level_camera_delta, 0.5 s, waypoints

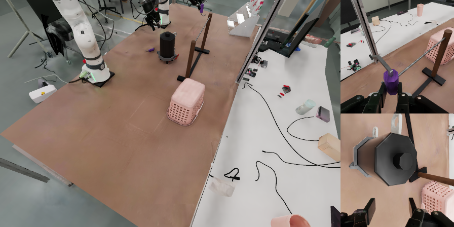R -71 587 1205, 42 82 -39, 66 -57 -49, 60. L 250 463 1290, 38 59 -71, -90 6 -43, 21. Camera 871, 5 81 58, 100 -6 0

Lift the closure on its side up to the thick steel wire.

R518519510456451520501 L500500500500500500479
